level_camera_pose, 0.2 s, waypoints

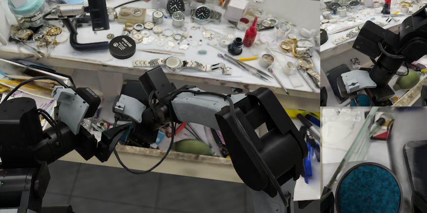R -71 753 438, -58 81 12, 22 2 98, 80. L -104 539 353, 65 30 70, 73 0 -68, 97. Camera 779, 1 82 57, 100 -1 0
R482688359442581512522502598080 L474635338565530570573500432097

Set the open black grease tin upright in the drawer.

R483681359443581513525501597080 L474635338565529570573500432098
